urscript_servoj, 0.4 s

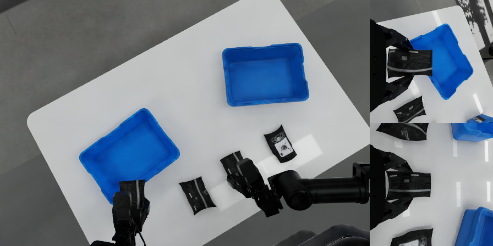R joints -3 -35 59 -115 -79 21 -74, 250 -64 15, 42 1 -91, -1 -100 -1, 74. L joints 3 83 -25 -122 81 43 20, 351 325 122, 38 -14 -92, -42 -90 -3, 76. Camera 365 109 1167, 13 -7 -99, -48 -87 0
servoj([-0.0447, -0.6027, 1.0260, -2.0141, -1.3851, 0.3687, -1.2834]) # right
rq_move(66) # right
servoj([0.0598, 1.4563, -0.4336, -2.1350, 1.4088, 0.7502, 0.3447]) # left
rq_move(61) # left

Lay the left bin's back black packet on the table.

rq_move(169) # right
servoj([0.3176, 1.6509, -0.5247, -2.2811, 1.6541, 0.2205, 0.6711]) # left
rq_move(166) # left
